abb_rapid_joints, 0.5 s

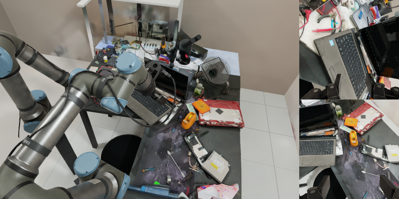R joints -72 -53 -111 -79 83 15, 371 -339 428, 48 1 -88, 1 -100 0, 88. L joints -116 -91 -146 15 106 -91, 403 19 176, 78 -4 -63, 59 -28 75, 48. Camera -89 -786 1112, 46 50 -73, 73 -68 0
T_ROB_R: MoveAbsJ [-72.2,-53.4,-111.3,-78.6,82.9,15.4], vmax, fine, tool0;
T_ROB_R: g_MoveTo 87.6;
T_ROB_L: MoveAbsJ [-116.1,-90.6,-146.1,14.5,106.2,-90.9], vmax, fine, tool0;
T_ROB_L: g_MoveTo 48.3;

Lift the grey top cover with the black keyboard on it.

T_ROB_L: MoveAbsJ [-129.8,-118.2,-138.0,33.0,121.0,-116.6], vmax, fine, tool0;
T_ROB_L: g_MoveTo 40.1;
